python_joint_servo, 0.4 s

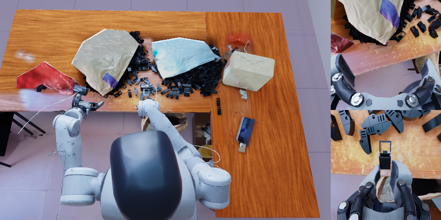R joints -66 -97 51 -79 -90 41 80, 474 40 57, 45 6 -89, 1 -100 -7, 18. L joints 100 -73 -108 -117 55 -22 -62, 450 336 185, 76 -24 -60, -27 -96 4, 126. Camera 25 -49 1323, 30 -1 -95, 1 -100 1
right.servo_j([-1.151, -1.700, 0.884, -1.383, -1.566, 0.708, 1.402])
right.gripper.move(0.018)
left.servo_j([1.743, -1.269, -1.889, -2.039, 0.966, -0.385, -1.087])
left.gripper.move(0.126)

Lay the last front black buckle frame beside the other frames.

right.servo_j([-1.255, -1.592, 0.972, -1.562, -1.567, 0.614, 1.404])
right.gripper.move(0.000)
